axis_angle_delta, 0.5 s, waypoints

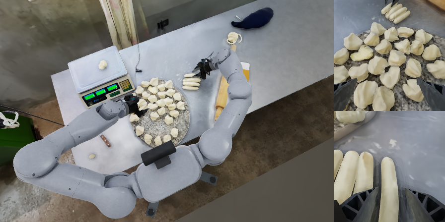R 474 -417 26, 29 57 -76, 89 -45 0, 35. L 371 -15 145, 18 -64 -75, -96 -27 -1, 81. Camera 42 -20 1044, 25 -11 -96, -42 -91 -1

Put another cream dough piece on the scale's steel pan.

right position: -0.1 -0.2 0.1; rotation: -0.71 0.10 -0.70 0.2; gripper: 3.5
left position: -19.2 -7.2 -4.0; rotation: -0.01 0.03 -1.00 33.5; gripper: 8.2
